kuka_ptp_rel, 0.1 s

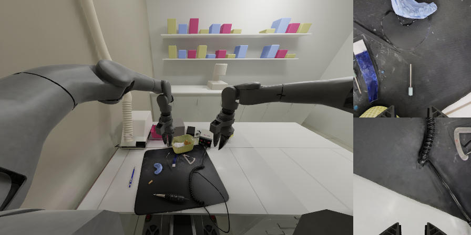R joints 34 -62 -112 -115 6 -20 78, 325 -228 179, 0 0 -100, 85 53 0, 23. L joints -34 7 132 -51 37 -70 -15, 410 93 122, 0 0 -100, 45 89 0, 30. Base. Camera -118 26 646, 86 0 -50, 0 -100 0

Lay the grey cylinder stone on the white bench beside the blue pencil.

R: GRIP(22.7)
L: PTP_REL {A1 0.83, A2 -0.23, A3 0.00, A4 0.35, A5 0.34, A6 0.41, A7 0.33}
